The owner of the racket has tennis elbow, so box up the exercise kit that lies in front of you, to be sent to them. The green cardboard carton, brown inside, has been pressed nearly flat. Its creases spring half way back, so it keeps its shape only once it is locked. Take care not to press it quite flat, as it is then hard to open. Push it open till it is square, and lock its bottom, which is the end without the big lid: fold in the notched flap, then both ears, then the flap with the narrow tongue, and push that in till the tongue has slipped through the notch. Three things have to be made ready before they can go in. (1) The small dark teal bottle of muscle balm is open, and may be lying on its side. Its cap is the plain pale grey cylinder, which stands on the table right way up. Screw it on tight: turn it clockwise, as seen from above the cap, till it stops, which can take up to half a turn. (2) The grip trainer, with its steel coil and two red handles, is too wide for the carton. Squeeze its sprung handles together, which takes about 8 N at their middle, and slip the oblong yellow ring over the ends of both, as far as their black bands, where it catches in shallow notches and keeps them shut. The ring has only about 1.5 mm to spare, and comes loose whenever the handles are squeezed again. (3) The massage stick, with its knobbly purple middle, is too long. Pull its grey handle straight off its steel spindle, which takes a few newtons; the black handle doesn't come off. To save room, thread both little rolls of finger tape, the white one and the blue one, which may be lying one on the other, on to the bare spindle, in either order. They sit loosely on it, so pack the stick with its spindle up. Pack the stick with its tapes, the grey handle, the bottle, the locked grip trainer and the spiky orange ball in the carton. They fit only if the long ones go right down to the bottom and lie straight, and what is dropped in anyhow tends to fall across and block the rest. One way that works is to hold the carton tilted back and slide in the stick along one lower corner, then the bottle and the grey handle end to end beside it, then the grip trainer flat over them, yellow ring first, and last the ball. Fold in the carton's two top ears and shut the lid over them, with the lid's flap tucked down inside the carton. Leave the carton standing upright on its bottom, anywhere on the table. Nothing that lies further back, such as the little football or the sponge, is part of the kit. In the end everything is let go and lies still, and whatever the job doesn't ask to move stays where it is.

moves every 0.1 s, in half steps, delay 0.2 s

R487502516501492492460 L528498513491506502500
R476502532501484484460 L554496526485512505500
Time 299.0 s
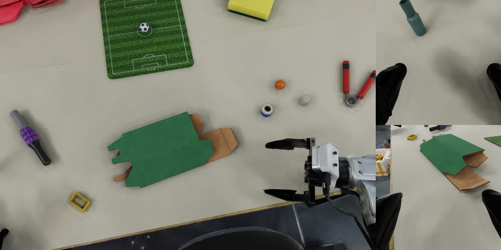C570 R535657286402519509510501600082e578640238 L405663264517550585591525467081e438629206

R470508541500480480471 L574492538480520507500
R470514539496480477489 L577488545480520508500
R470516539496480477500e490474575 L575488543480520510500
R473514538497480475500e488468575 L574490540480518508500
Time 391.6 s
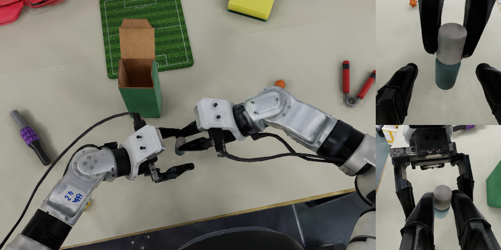C570 R495647295413546481479500598018e568618273 L499656295587539530533499406061e440630240

L504496499
L504496499
L485488491
L466478484
L455468479
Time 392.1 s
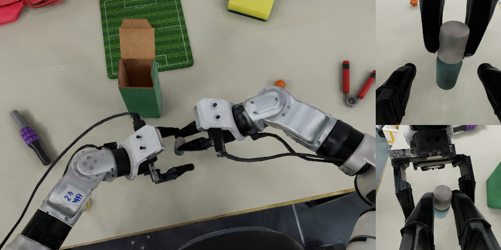C570 R495646295413546481478500598018e568618274 L497657295586540531535499406062e439629239

L459462478503506494500
R521506516500516500490 L450474472497494504500
R541510532498532498490 L442486465490484512500
R537508529498528500490 L462490473490486510500
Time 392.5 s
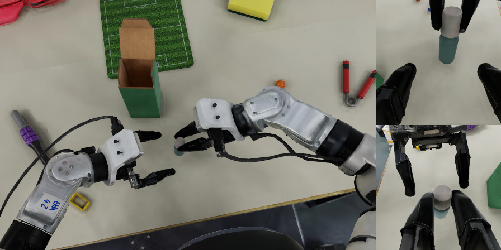C570 R496647295413546482480501598018e569618273 L487654291585542532536499407062e435624234

R537504531500530500490 L464492475490484510500
R546508537500536500490 L453496471487480514500
R539506532500530500490 L458498474489484514500
R537504531500530500490 L462494475490484512500
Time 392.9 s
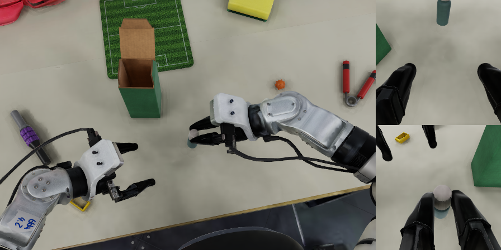C570 R502649300412547497498502600018e574618270 L478654286577552538546496412062e432617227

R546506539500536500490 L450498472489478516500
R541506532500530500490 L456498475490482512500
R538506534500530500490 L461494479492482511500
R548506539500536498490 L450496476489478514500
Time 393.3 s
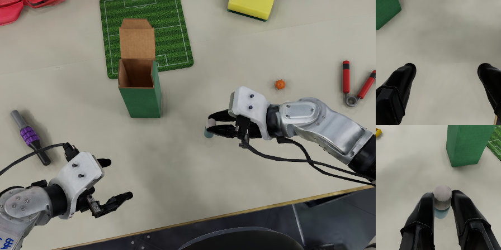C570 R510651306414548515518502598018e578617266 L468655281564565541558494419062e431606221

R543506532500530498490 L457498478492482513500
R537512529500528500490 L463496483492482509500
R535518529500526500490 L459500480492482511500
R541522530500526498490 L452506475488480512500
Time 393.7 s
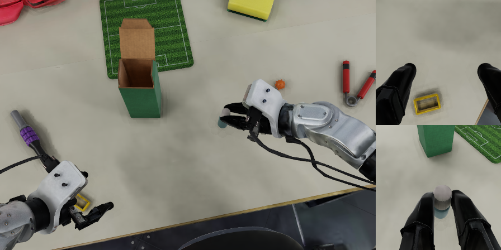C570 R516652311418549530536503593018e580616263 L459655276552574544568496427062e433594219

R530512522500518498490 L472504485493486505500
R518510514502510498490 L476504485493488505500
R511512508 L474506485493488505500
R509516506 L473506483493488507500
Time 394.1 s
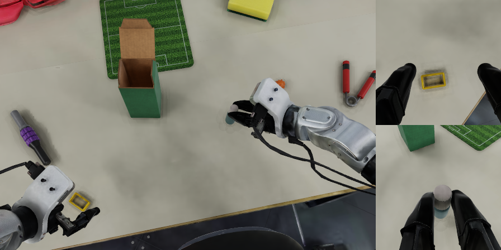C570 R521655315422549539547503588018e581617262 L453655273542579544575497434062e436586220

R507516503 L476506485495490505500
R508516501 L478504488495492505500
R508516500 L481504490495492503500e498502489
R508514500 L479504490495492503500e498504487
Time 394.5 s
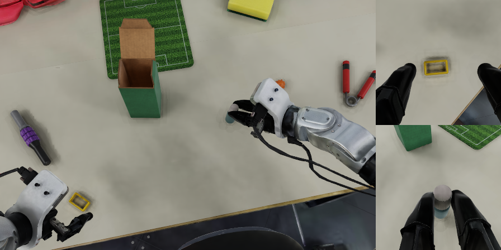C570 R521657316422548540547503588018e581618262 L449656271537582543578498438062e437584220

R508514501 L478508486493492505500
R508514501 L481514480491494504500
R508512501 L488508488495496503500
R508508500 L491504492
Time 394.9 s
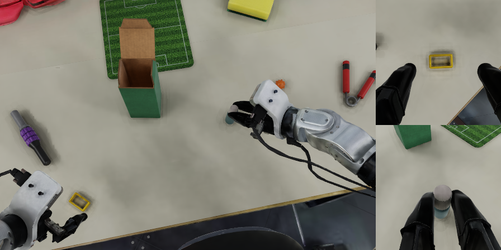C570 R521658316422548540548503588018e580619262 L447656270533584544581499441062e437584219

R508506500 L495504495
R508506500 L494502497
R506506499 L494502497
R506506499 L494502497
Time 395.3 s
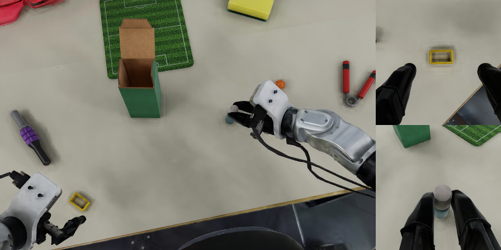C570 R521659316423548541548503588018e580619262 L446656269532584543581499442062e437584219

R508506500 L494502497
R508506500 L494502497
R506506499 L494502497
R508506500 L494502497
R508506500 L494502497
R508506500 L494500499
R506506499
R508506500
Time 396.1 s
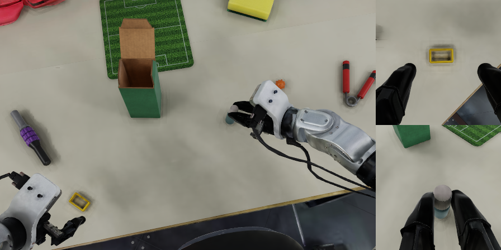C570 R521659316423548541548503588018e580619262 L446656269531585543582499442062e437584219

R508506500
R506506499
R506506499
R508506500
R506506499
R506506499
R508506500
R506506499
R506506499
R508506500
R506506499
R506506499500502498540
R508506500500502498540
R506506499500500498540
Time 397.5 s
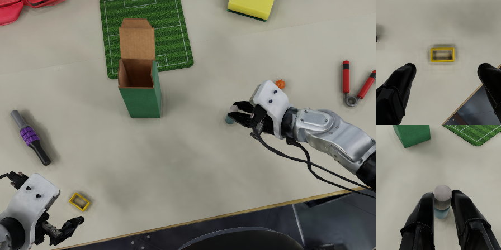C570 R521659316423548541548503588022e580619262 L445656269531585543582499442062e437584219

R506506499500500498536
R508506500500500498522
R508504500500502498509
R508506500
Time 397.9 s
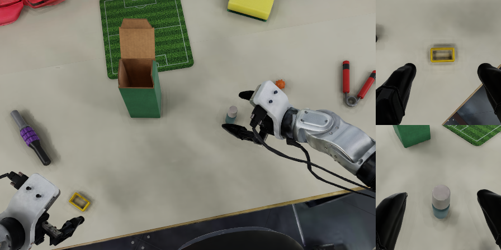C570 R521659316422548541548503588080e581619262 L445656269531585543582499442062e437584219

R508506500
R506506499
R506506499
R532468492499504496500
R556432484499510496500
R569440493496524497500
R561470501493534503500
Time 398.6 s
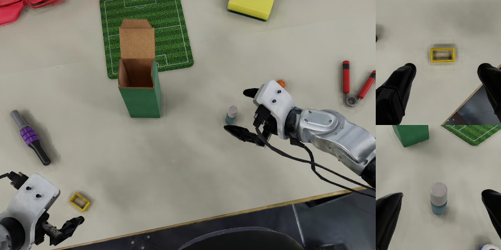C570 R527654315425550544551501586081e583615260 L445656269531585543582499442062e437584219

R565496514493542503500
R569502521496546499500
R569504525496546499500
R571506523494546497500
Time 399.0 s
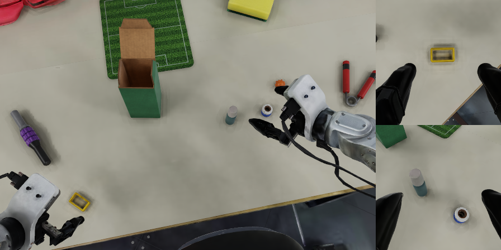C570 R537651316437552557569505572081e587607254 L445656269531585543582499442062e437584219

R575506524494546497500
R577508523495548495500
R577508523497548495500
R579510521495548495500
